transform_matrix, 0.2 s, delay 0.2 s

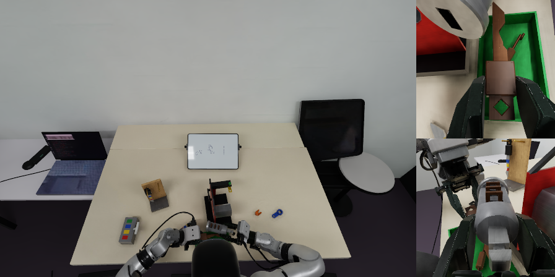R 229 -46 119, 32 94 -6, 95 -33 -3, 36. L 222 43 69, 13 -76 -64, -99 -5 -14, 26. Camera -55 12 1009, 67 -2 -75, -5 -100 -2
right matrix: 0.048 0.945 0.323 0.229 0.052 -0.325 0.944 -0.046 0.998 -0.029 -0.064 0.119; gripper: 0.036
left matrix: -0.070 -0.989 0.132 0.222 -0.649 -0.055 -0.759 0.043 0.758 -0.139 -0.638 0.069; gripper: 0.026

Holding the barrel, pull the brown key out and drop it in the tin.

right matrix: 0.047 0.945 0.323 0.229 0.050 -0.325 0.944 -0.046 0.998 -0.028 -0.063 0.119; gripper: 0.000
left matrix: -0.005 -0.995 0.100 0.217 -0.643 -0.073 -0.763 0.036 0.766 -0.068 -0.639 0.066; gripper: 0.000
